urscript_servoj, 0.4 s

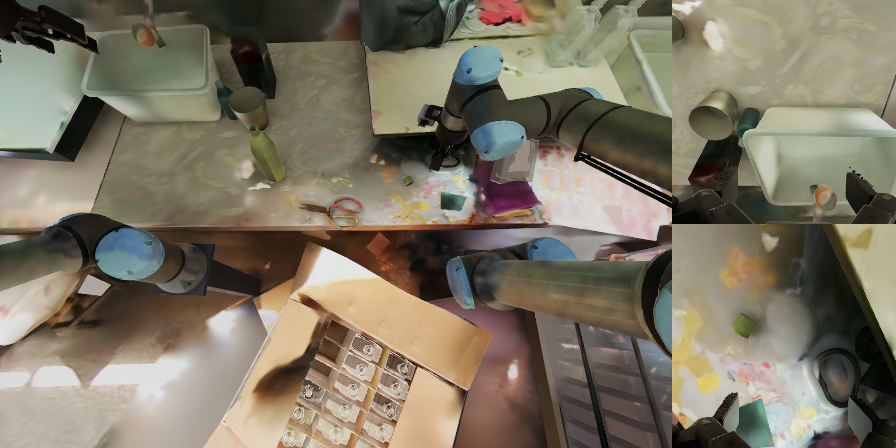R joints 103 -102 132 -122 -99 131, 329 -304 134, 8 -14 -99, 88 -45 13, 88. L joints 72 -127 112 -105 -82 -15, 376 534 429, 50 -1 -87, -1 100 -1, 88. Camera -120 -24 774, 34 4 -94, 3 -100 -3
servoj([1.8039, -1.7857, 2.2967, -2.1259, -1.7313, 2.2909]) # right
rq_move(0) # right
servoj([1.2651, -2.2112, 1.9548, -1.8265, -1.4356, -0.2687]) # left
rq_move(0) # left

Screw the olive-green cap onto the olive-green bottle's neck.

servoj([1.8226, -1.7421, 2.3096, -2.1661, -1.7005, 2.4384]) # right
